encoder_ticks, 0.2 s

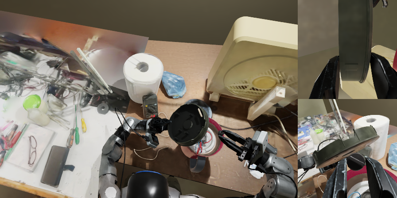R joints 11 -95 -77 13 84 72 67, 216 -224 329, 58 81 -11, 78 -59 -21, 19. L joints -70 23 -48 42 37 -69 46, 278 -70 227, -12 -71 69, -12 -68 -72, 30. Camera 41 2 937, 43 3 -90, 5 -100 0
2168,962,1173,2191,3000,2862,2811,19,1247,2308,1507,2527,2466,1263,2571,30

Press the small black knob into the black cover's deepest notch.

2169,942,1194,2214,3028,2851,2824,0,1249,2307,1506,2518,2455,1263,2564,0
